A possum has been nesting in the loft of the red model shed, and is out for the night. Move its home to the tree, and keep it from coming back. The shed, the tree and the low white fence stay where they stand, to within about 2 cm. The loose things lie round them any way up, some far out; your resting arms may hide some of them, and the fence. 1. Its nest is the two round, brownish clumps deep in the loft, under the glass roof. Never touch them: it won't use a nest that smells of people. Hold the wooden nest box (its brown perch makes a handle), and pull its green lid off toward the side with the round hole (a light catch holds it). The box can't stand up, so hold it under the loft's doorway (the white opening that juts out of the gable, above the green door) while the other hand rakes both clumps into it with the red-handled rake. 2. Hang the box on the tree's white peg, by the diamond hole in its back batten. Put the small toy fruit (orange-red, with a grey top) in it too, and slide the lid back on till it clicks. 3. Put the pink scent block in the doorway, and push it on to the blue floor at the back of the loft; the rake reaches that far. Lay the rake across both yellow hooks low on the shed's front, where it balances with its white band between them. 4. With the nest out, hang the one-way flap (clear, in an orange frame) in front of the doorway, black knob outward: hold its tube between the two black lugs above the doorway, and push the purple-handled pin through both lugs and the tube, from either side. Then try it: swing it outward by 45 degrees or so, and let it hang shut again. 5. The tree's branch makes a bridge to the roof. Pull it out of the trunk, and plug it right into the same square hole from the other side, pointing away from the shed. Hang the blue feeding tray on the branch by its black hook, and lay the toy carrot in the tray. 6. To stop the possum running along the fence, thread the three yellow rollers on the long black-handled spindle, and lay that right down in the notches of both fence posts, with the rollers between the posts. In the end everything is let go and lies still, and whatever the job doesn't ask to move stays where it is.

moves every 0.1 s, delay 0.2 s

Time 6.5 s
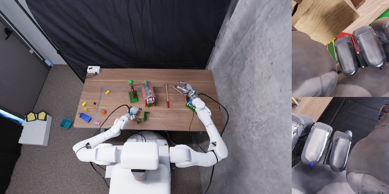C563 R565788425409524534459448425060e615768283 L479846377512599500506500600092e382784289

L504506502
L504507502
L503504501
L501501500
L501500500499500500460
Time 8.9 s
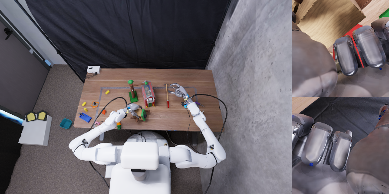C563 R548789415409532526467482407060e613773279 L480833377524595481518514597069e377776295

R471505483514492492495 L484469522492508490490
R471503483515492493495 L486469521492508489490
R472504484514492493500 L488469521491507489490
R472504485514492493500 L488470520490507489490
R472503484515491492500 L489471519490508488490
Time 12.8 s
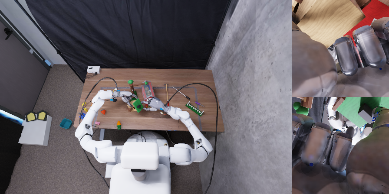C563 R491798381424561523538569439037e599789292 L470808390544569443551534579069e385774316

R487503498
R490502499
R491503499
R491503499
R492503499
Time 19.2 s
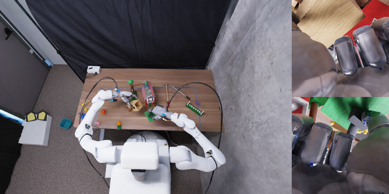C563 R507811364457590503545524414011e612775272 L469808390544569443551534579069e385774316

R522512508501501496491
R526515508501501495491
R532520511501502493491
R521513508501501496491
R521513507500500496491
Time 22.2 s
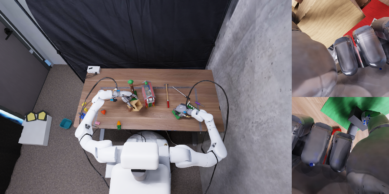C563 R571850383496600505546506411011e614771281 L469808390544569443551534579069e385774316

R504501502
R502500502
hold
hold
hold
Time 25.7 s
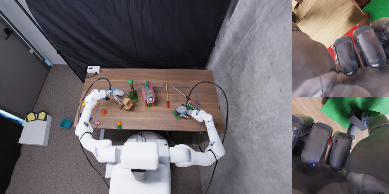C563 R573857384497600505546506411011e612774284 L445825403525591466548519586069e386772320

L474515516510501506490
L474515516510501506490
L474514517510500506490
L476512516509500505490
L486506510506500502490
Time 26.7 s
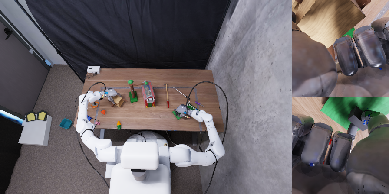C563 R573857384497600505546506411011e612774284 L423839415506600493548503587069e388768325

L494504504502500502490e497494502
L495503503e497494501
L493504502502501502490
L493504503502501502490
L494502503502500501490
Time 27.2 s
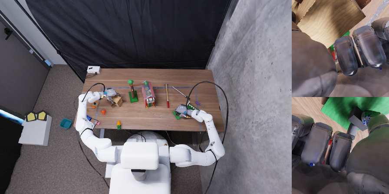C563 R573857384497600505546506411011e612774284 L420842418504600497549500587069e388766326

L498500502
hold
hold
hold
hold
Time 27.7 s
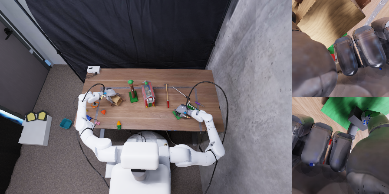C563 R573857384497600505546506411011e612774284 L419842419503600500549499587069e388766327

L499502500
L499504500
L500507499
L502508500
L502507500
L502506500
L502506501
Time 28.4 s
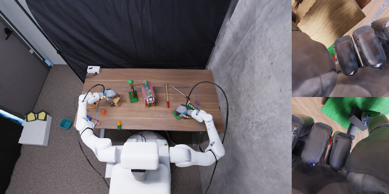C563 R573857384497600505546506411011e612774284 L418845418502600500549499587069e389766327

L501508501
L501507501
L502503500
L502500500
hold
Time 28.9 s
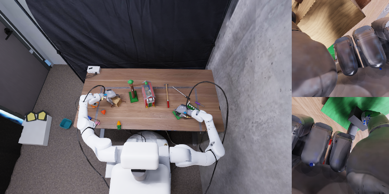C563 R573857384497600505546506411011e612774284 L418849418502600500549499587069e390767329

hold
hold
R500500500500500501505
hold
hold
hold
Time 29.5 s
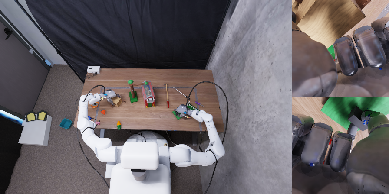C563 R573857384497600505546506411011e612774284 L418848418503600500549499587069e390767329

hold
R500500500500500500514
R500500500500500500506
hold
hold
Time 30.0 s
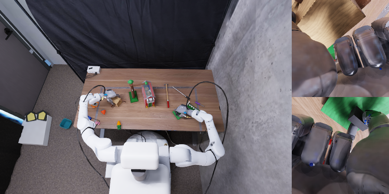C563 R573857384497600505546506411015e612774284 L418848418503600500549499587069e390767329

hold
hold
hold
R500499501501500500512 L500500500500500501524
R500499501501500500512 L500500500500500501524
R500500500500500500506 L500500501500500500521
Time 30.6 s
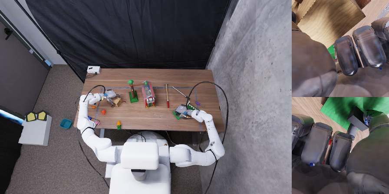C563 R573857384497600505546506411017e612774284 L418848418502600500549499587069e390767329

hold
hold
L502500500
hold
R502496500 L498496500
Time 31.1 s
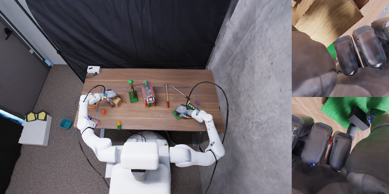C563 R573857384497600505546506411024e612774284 L418848419502600500549499587088e390767329

R505492500 L495492500
R510483501500500500515 L489482501
R513476501500500500515 L484474502501499500500
R508471510499502502515 L484475501501494500500
R501470517498504505509 L486482497500490500500
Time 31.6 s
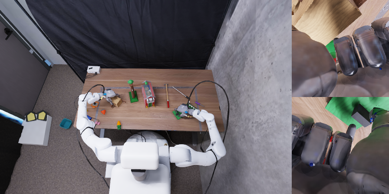C563 R575852384496600505546506411034e613772284 L416844418502600499549500587088e389766328

R499480515500503504500 L490496492499493501500
R495483518500503504500 L493502489499492501500e482503470
R489481522498504507500 L496499491499489500500e480501464
R485476528499505509500 L494503487498488502500
R492486518499503505500 L497505489498493502500
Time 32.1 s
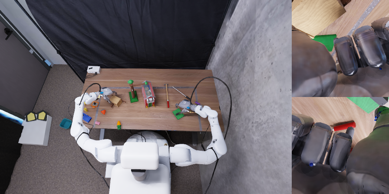C563 R574841391488599503540507409045e614769288 L412836418504600500535498594088e381766316

R491486518499503505506 L498503490499493501500
R488482522498504507506 L497499493499489500500
R485477528499505508500 L495499490499488501500
R492485518500503505500 L497502491499493501500
R491485517499503505500 L498502491499493501500
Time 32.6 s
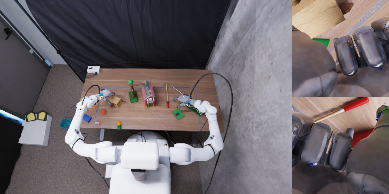C563 R569832402476597501532509406050e611772295 L411835416503600499517500599088e374765303

R488482522498505507500 L497499493499489500500
R484477528498505509500 L497498491499487500500
R491485517499503505500 L498501492499493501500e499505484
R497494507 L498501490499490501495e500509482
L498498491500483499495
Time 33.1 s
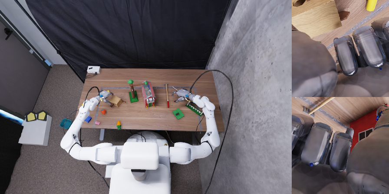C563 R563823412465594501524510404050e608774301 L409834413502600499499501600088e371763294

L498499488500481499500
L498501486500482499500
L499501486500482499500e505517482
L500501487500481498500e508522485
L502501488501481496495
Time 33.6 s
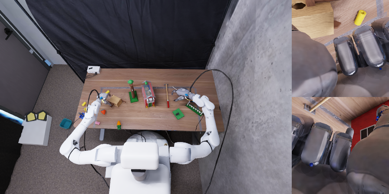C563 R563822413464593501524510403050e608774302 L406833409503600500470501595085e371766286

L501500490502481497495
L501501490501481497500
L503503490501481497500
L503500492502481497500
L505501492502482497500
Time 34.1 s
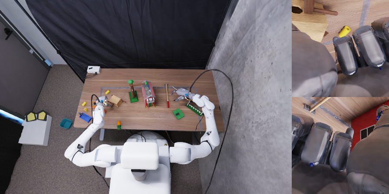C563 R563822413464593501524510403050e608774302 L404834404506600504438501579080e375776282

L504501493502482497494
L503500493502482497494
L503503501502482497488
L504511507501483496490
L507523503500489496485e548539498
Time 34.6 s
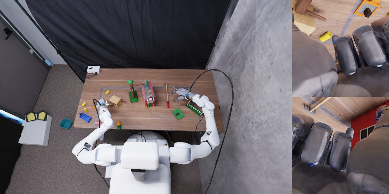C563 R563822413464593501524510403050e608774302 L403832400506599511416499554070e384786287

L508524499500496497489e535527487
L504520495500499498500
L501516495
L500512496501500500500e519512484
L500510497e522513484
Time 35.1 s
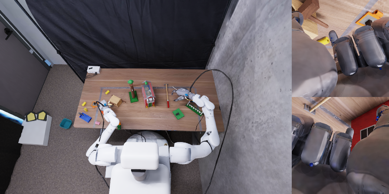C563 R563822413464593501524510403050e608774302 L406840401509599513410502543050e401801286

L500512495
L500510496500499499500
L500508498e518508489
L500508498e520508489
L500508497
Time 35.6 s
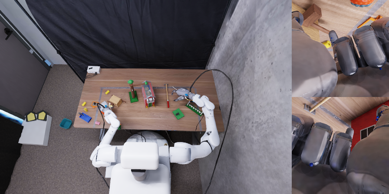C563 R563822413464593501524510403050e608774302 L406844401509598515410501544050e408805280

L498504498
L498500499
L498500499
hold
hold
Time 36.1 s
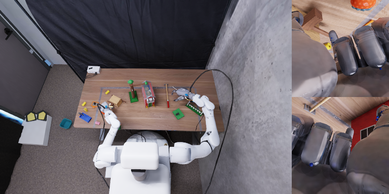C563 R563822413464593501524510403050e608774302 L407846400509598515410502544050e412807278

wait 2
L500503502500500500491
L500505504501500500491
L501510507501500500492
L501512509
L502510508e515504503
L501506508e515504503
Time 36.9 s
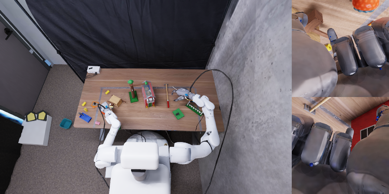C563 R563822413464593501524510403050e608774302 L407849401509598516410501544038e414807278

L501506507
L500506506
L501505506501500501500
L501505506
L502505506
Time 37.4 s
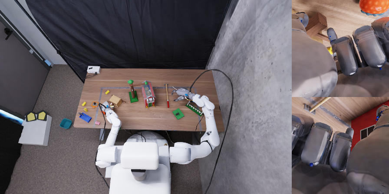C563 R563822413464593501524510403050e608774302 L407853404509598516410501543037e419809280

L502505505
L502502504
L502500502
L501499502500500500464
L502499501500500500464
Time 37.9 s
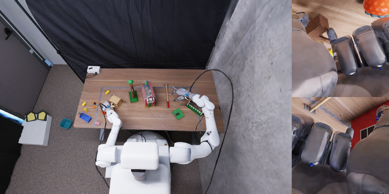C563 R563822413464593501524510403050e608774302 L407855406508598516410500543037e420809281

L502499501500500500489
L502499501500500500489
L501500501500500500489
hold
hold
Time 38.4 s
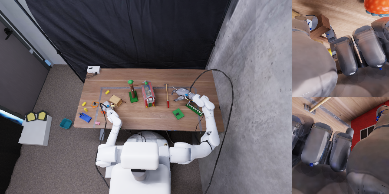C563 R563822413464593501524510403050e608774302 L407855406508598516410500543014e420809281

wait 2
R500502500501498499500 L500493500
R499503499503496498500 L500487500
R497505500506492497500 L503475498500502499490
R496508499507489495500 L505466496500503498490
R496509500507488495500 L512468489499507497490
R496506501508489495500 L520476482497510495490
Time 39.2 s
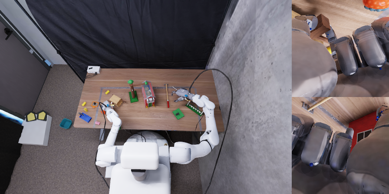C563 R563825412469595503532514406050e607774304 L409849405510599514410502544014e418808281

R496504501507491497500 L518484481497510496490
R495503501506491497500 L517485481497510496490
R496505500506490496500 L520486478496510494490
R495504501506491496500 L520486480496510495490
R495504501507491496500 L521487481495510495490
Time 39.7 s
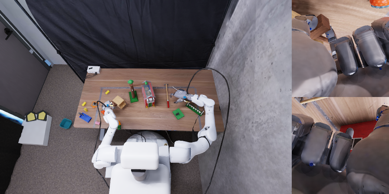C563 R562830411478597509551520416050e604773311 L419840397521598506420513558014e409806277

R494505500507490496500e502489509 L524488481494510494490
R494504499506490497500e503487508 L522488483495509494490
R497507498506490495500 L523489484494508494490
R495508498507489495500 L526490483493509494490e482490511
R495505498506490496500 L523490488495508495490e479488513
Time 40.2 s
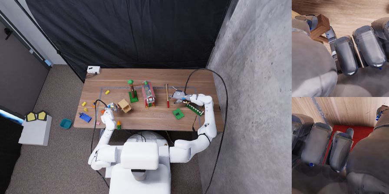C563 R561834410484597517566524428050e604769316 L432835386532594491433529568014e404803276

R495505498507489495500 L522491490492508495490
R495508498508487494500e504488504 L528492489488509493490
R493510498509486493500e504488504 L528491495487508492490e467470545
R495512496509485492500 L523492500486506494490
R493513495509485492500 L517493503486505496490
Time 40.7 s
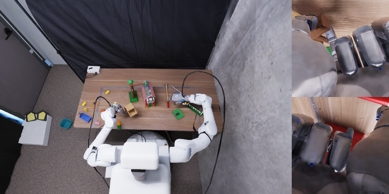C563 R560838410490596528581524446050e604767318 L447832378542585468450551570014e396797285

R494511496509485493500 L520493503485506495490
R493511496509485493500 L520494504485506494490
R494511497509485493500 L520494505486506494490
R493511496509485493500 L521495504485505494490
R494511496509486493500 L522495503485505494490
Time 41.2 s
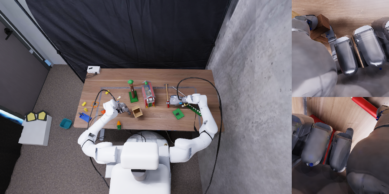C563 R558845408495591541595518473050e605765319 L459831375546565440465576555014e388784307

R494512496509485493500 L524496504485505494490
R494512495508485493500e502494502 L525499504485505493490
R495507496504491496500e502493502 L528505506485502493490
R498502498501497499500 L531510509485499493490
L521507506491499496490
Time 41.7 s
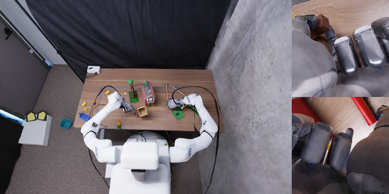C563 R556851407495584553600507499050e605764318 L472831375547539421479592533014e394777324

L521509507493497497490e514495516
L526513508491495495490e518496516
L525516509491495496490
Re502493502 L514510506495497498490
Re502492503 L513507505496497498490
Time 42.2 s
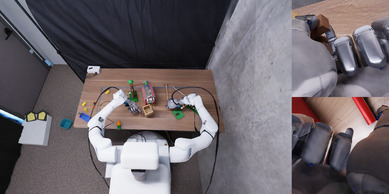C563 R556851406494584554600507500050e605763319 L485837378554519418487598514014e404777333

R503500501 L514507505495497497490e511495510
L516507504495497497490e510493511
L509508506497498499490
L508505505
L508504503498499499490
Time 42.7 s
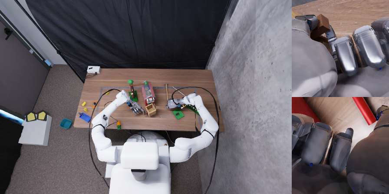C563 R556851407494584554600507500050e606761319 L492841380559510420490599505014e411776337

L507503502498498498490
L507502502498498498490e503493506
Re502493502 L507503502498499498490e503492507
Re502493502 L502505504499500501490
L501502503
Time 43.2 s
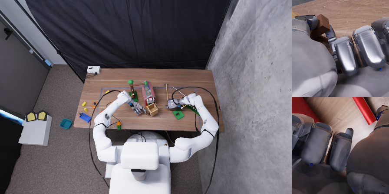C563 R556851406494584554600507500050e606761320 L496843380562504422493600500014e415776338

L502499500
hold
hold
hold
hold
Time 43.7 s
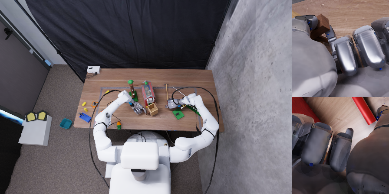C563 R556851406494584554600507500050e606760320 L497844381562505422492600500014e416775340

hold
hold
hold
R499503500500500500495
R499506501500500500495
R497513501500500500489
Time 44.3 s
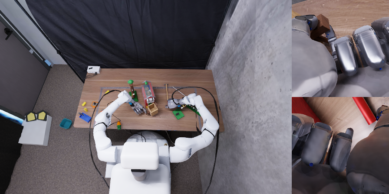C563 R556851407494584554600507500050e606760320 L497844381562504422492600500014e416775340

R495517501500500500489
R495514499
R497512499
R497511500
R497511499
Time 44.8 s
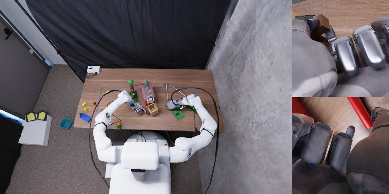C563 R555856408495584554600507500036e604762322 L497844381562504422492600500014e416775340

R496509499e496499506
R496508499e496498506
R498508501
R498508501
R498504500
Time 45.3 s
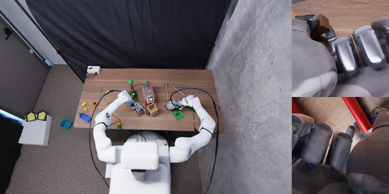C563 R554860408495584554600507500036e603763323 L497844381562504422492600500014e416775340

R498504499
R497504499500499500495
R498504499500499500495
R497503498500499500489
R496502498500499500489
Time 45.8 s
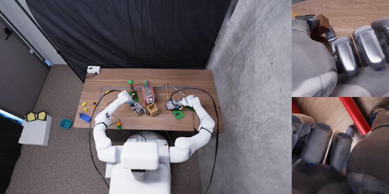C563 R555861409494584554600507500032e602763324 L497844381562504422492600500014e416775340

R497502498500499500489
R498501499500500500490
R499500500500500500492
R500500500500500500494
R500500500500500500495
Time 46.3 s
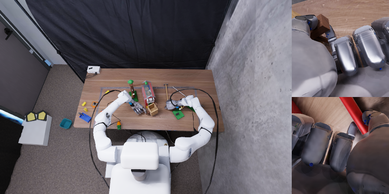C563 R554862408494584554600507500013e602763324 L497844381562504422492600500014e416775340

R500500500500500500495
R500500500500500500505
hold
hold
hold
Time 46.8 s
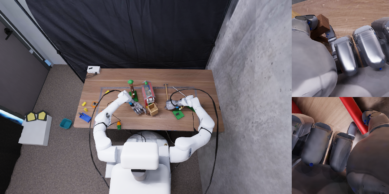C563 R554862408494584554600507500013e602763324 L497844381562504422492600500014e416775340

R500494500
R500487500
R502477501501499499500
R503470502503498497500
R505477500506495493500
R506488497509492490500
